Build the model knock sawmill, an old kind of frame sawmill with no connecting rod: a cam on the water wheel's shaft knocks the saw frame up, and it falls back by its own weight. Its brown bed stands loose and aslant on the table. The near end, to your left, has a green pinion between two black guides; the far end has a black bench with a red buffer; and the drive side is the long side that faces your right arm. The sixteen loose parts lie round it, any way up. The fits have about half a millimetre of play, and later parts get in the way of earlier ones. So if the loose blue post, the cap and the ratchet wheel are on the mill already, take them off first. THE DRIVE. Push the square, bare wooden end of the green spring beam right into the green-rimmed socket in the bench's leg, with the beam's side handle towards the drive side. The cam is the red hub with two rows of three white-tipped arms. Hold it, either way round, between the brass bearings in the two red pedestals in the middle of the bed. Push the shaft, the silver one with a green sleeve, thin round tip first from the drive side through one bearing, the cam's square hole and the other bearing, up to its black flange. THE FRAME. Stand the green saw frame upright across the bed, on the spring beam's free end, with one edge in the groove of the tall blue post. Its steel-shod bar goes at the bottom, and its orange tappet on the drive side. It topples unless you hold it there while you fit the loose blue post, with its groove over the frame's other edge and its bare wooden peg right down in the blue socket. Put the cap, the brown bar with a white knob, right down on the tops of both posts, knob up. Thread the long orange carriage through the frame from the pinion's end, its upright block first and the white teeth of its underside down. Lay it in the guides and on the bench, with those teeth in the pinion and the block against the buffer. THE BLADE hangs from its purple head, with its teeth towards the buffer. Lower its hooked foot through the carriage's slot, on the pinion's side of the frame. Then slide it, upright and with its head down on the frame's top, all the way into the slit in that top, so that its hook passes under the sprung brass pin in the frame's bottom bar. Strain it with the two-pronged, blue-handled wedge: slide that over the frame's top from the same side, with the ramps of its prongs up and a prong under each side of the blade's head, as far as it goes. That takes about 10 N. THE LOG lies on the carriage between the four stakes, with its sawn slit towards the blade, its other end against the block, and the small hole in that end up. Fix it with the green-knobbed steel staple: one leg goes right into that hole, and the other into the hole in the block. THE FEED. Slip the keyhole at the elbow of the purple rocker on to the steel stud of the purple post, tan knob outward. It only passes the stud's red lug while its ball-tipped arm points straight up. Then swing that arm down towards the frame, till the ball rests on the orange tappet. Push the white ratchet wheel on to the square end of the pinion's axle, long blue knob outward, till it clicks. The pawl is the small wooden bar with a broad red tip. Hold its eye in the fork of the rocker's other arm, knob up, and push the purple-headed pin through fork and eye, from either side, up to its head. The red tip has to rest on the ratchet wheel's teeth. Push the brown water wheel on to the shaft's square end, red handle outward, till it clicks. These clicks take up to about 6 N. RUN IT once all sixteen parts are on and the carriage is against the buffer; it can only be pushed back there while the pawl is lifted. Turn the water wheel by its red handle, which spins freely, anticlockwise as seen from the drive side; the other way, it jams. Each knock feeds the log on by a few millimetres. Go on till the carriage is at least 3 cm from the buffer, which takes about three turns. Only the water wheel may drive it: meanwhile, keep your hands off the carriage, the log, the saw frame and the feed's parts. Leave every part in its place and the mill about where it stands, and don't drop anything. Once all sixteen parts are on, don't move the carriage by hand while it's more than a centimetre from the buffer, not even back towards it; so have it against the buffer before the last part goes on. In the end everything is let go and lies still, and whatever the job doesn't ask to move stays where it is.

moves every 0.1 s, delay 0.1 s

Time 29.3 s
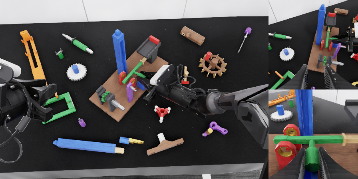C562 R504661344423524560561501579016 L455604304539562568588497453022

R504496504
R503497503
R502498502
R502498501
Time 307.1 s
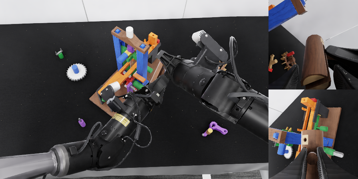C562 R523616325476567570574559469013 L517623318562507578541412475047

hold
L500500500500500500460
L500500500500500500460
L500500500500500500467
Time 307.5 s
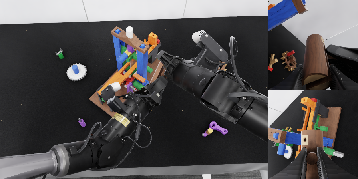C562 R523616325476567570574559469013 L518623317562507578541412475034

L500500500500500500467
L500500500500500500467
hold
R500500500500500500515
R500500500500500500515 L501501499
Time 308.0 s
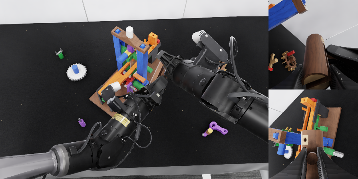C562 R523616325476567570574559469015 L518623317562507578541412475034

R501496496500500500511
R503493493
R504490489
R505487487
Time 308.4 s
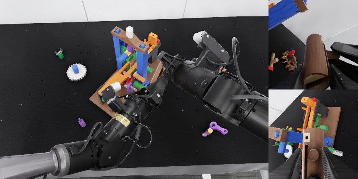C562 R523614323476567570574559469026 L518623317562508578542413476034

R505484485
R506481483
R506482484
R506484486
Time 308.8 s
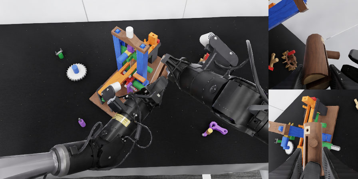C562 R525609318476567570574559469026 L518623317562508578542413476034

R504490492 L492492501502500498490
R502494496 L485486502503501496490
R501497499 L475478502505501493490
R500498500 L468472502506502491490
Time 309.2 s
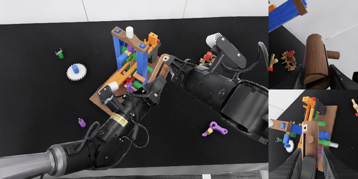C562 R526607315476567570575559469026 L514621318563505578539412474034

R497500500497501503500 L463473499507503491490
R493502499494502505500 L460476497508505491490
R493503499494502504500 L473484496506504494490
R491507498492502505500 L473491491504506495490
